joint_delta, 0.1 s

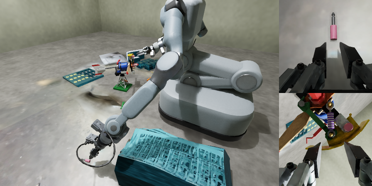R joints -80 33 -3 128 -101 -6 -18, 392 -86 347, 78 50 -37, -16 74 65, 36. L joints 93 -40 -48 -43 -33 6 31, 174 788 59, 47 22 -85, 18 -97 -15, 20. Camera -277 1069 770, 41 -73 -54, -87 -49 1

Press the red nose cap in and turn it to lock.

R493509496486491485516501 L500500500500500500500501
